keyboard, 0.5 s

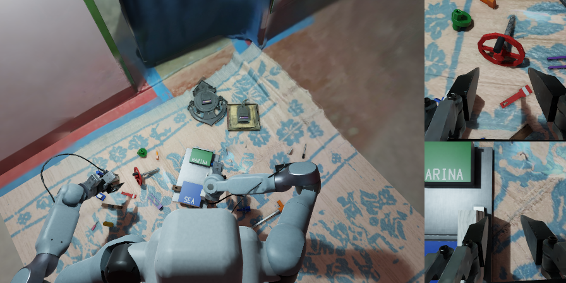R 23 1386 325, 6 93 36, 99 0 -17, 36. L -463 1340 295, 34 85 41, 67 9 -74, 51. Camera 1555, 0 94 35, 100 0 0

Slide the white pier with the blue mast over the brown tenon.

R> d55 f1 s1 i2 q4 L> a70 w13 k5 e11 j5 x1
